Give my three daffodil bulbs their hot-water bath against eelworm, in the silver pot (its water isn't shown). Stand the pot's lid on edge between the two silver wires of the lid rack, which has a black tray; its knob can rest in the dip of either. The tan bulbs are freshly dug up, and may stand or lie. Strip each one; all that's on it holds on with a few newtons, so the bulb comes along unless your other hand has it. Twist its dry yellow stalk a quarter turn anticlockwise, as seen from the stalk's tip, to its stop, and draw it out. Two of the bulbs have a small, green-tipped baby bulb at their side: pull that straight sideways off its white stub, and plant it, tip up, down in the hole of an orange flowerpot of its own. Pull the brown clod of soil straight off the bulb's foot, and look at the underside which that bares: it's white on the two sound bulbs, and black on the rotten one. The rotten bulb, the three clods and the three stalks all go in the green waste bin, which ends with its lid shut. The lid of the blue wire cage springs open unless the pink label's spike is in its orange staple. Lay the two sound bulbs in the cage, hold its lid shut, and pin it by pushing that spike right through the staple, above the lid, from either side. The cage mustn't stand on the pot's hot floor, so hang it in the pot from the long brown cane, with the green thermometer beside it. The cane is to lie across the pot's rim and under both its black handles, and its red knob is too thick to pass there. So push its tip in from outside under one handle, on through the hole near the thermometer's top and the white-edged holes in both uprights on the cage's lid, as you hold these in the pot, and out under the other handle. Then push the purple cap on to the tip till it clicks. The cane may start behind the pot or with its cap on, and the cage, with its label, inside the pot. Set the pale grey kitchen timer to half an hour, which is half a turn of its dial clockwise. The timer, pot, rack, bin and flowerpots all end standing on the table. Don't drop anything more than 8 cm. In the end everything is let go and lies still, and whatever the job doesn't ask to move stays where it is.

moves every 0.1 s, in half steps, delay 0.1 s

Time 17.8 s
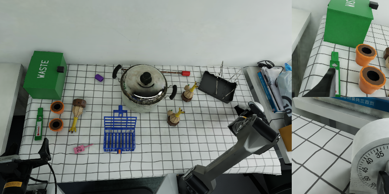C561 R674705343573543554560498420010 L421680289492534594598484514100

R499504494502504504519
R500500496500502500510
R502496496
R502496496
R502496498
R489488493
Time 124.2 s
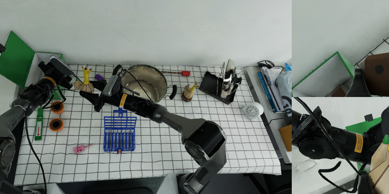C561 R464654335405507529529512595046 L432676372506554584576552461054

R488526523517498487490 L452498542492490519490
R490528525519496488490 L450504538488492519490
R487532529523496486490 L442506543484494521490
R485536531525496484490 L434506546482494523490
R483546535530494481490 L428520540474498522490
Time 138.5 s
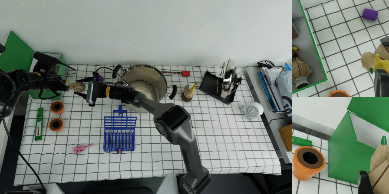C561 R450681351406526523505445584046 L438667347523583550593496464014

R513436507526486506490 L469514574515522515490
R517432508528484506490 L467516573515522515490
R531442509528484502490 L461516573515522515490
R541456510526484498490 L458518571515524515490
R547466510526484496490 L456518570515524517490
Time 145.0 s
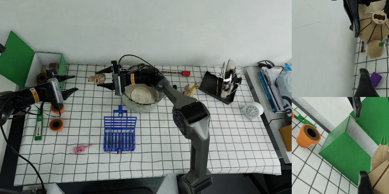C561 R471669355404526505484427566046 L453664347570536561519573435044

L499498492
L499498494
L498498496
L498498496
L498498496
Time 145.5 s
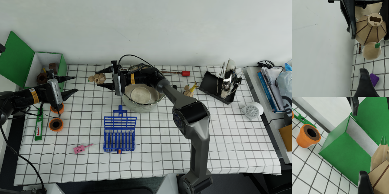C561 R471669355404526505484427566046 L453664346571536560519573434044

hold
hold
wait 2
L509504507
L519506516
L532514529500500498500
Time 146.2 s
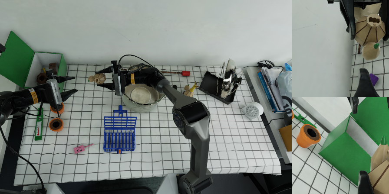C561 R471669355404526505484427566046 L454663346571537560518573434044

L542520542500500496500
L544524548499500494500
L546526550
L540522546500498496500
L535520541
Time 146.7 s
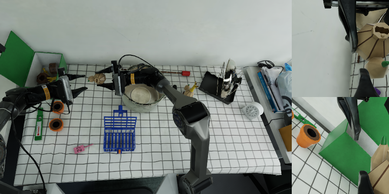C561 R471669355404526505484427566046 L462667352574535558519571432044

L523516532
L518512526500498498500
L508508519
L505506514
L503506512
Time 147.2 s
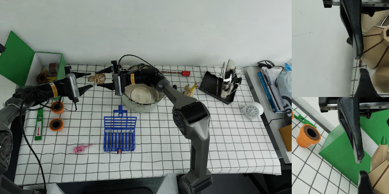C561 R471669355404526505484427566046 L466669356574534558520571432044

L503506510
L503506510500498500460
L503504508502498502460
L501502506502500502470
L500502504500500502477
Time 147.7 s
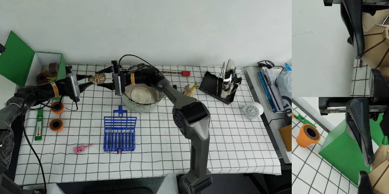C561 R471669355404526505484427566046 L467669357574534558520571433023

L498502502500500500477
R498500496 L498502502500498500477
L490506501498496500490
L482512500498494502490
L472520500496490502490
L464526499494488501490
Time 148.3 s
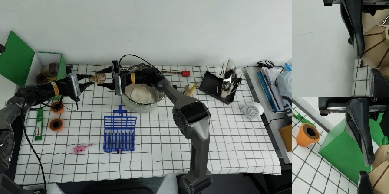C561 R472669355404526506484427566046 L467670357574534558520571433023

L462524501494488503490
R498496500 L460524500496488504490
R498494500 L466522499496492504490
L474516494
L480512494
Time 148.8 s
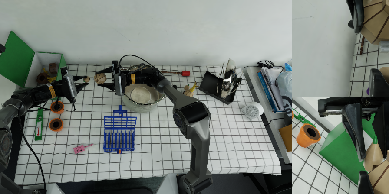C561 R472669355404526506484427566046 L461673358569536562523570433023

L487510491498500500490
L489510489
L489508489
L489508489
R500504500 L493506487
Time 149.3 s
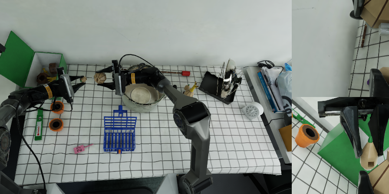C561 R472668355404526506484427566046 L457675358568537564525570433023

L499504486
L503504486
L505504486
L503504486
L503504486
L503502488
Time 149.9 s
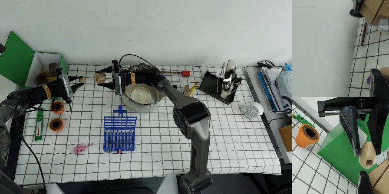C561 R472668355404526506484426566046 L456675357568537563524570433023

L503500494
hold
hold
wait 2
R500480504508504503490 L494502497496492498490
R499456510516506505490 L486504495492484495490
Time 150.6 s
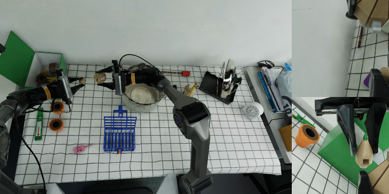C561 R472668355404526506484426566046 L457676356569537562524569432023

R501430512523510508490 L480506496489476493490
R505408514529514509490 L474504500489470491490
R505404514529516511490 L472502502489470491490
R507406513529516511490 L474504504489468491490
R509408511527516510490 L475504506489468489490
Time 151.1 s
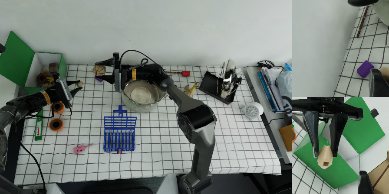C561 R472655357403519515492416554046 L453679354562539568536563431023

R511406509527518508490 L475504508489468489490
R507434507520514506490 L485500507493478491490
R510434503520514506490 L487498507493478491490
R512428501519514508490 L487500507491476491490
R514412501523518508490 L485502507489472489490
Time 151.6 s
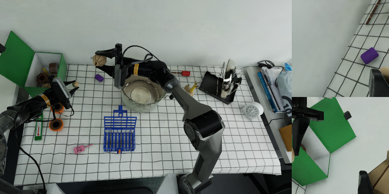C561 R473639358404512526500408540046 L448681355552541575551556434023

R512430501517514508490 L490500505491478491490
R514430497517514508490 L490500505491478489490
R516426495519516508490 L490500505491476489490
R521412494523520508490 L490500505489472487490
R516432495517516508490 L492500503493480489490
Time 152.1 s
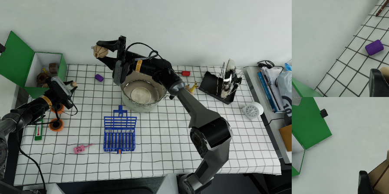C561 R475623357407502536508404525046 L445683355541544580565547440023

R519432492517516508490 L492498503493480489490
R523428488517518508490 L494498501491478487490
R525418484519522508490 L494500499487474487490
R521434488514516505490 L496498500491480489490
R523436484514518505490 L496500498491480489490
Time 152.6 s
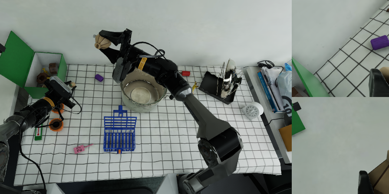C561 R478610354411493544514402513046 L444684355534546582574540447023

R528434480513520507490 L497500494489478487490
R535422473517524508490 L497500492487474485490
R528438480511518507490 L497498494491480487490
R530442475510518505490 L495500490489480487490
R535444469510522503490 L495500484487480487490
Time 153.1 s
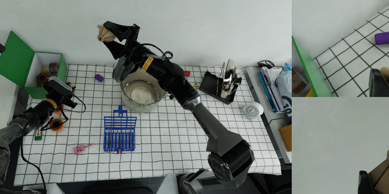C561 R483596349417485553519402501046 L442685353526549583584531455023

R542436462512526503490 L494502479485476485490
R533450473508520503490 L495500486489482489490
R537462465504520500490 L494504481487482489490
R542470454502524496490 L490506473485480489490
R547472446503526494490 L489506469483478486490
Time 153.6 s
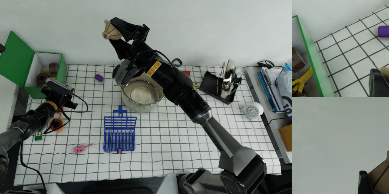C561 R489586340425481564519402493046 L440687349519555581591521465023

R546488438499524484490 L481510460479474486490
R542512433494522475490 L474514454475472486490
R533522449494516475490 L478514458479476488490
R522542454495510467490 L472518449477474488490
R510556451493504461490 L465522441473472488490
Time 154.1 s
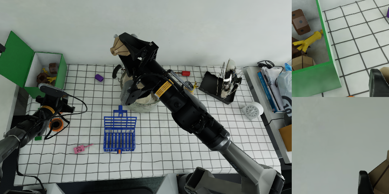C561 R495585328432490572506401491046 L436690341510565576597510479023

R505546464495502469490 L474516454479480492490
R501550468497498468490 L470520449479480492490
R495556467497494466490 L463522441477478492490
R496546474499494470490 L468518449480480494490
R490554473499492468490 L474518454480484494490
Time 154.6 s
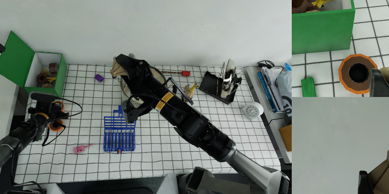C561 R494598320430511571480402495046 L429694328502576565600502494023

R484562473499490464490 L478514458482484494490
R490548479500492472490 L485508471488488495490
R485556483499492470490 L492504481492492497490
R479570482497490466490 L497500492
R481564486499490470490 L498498496
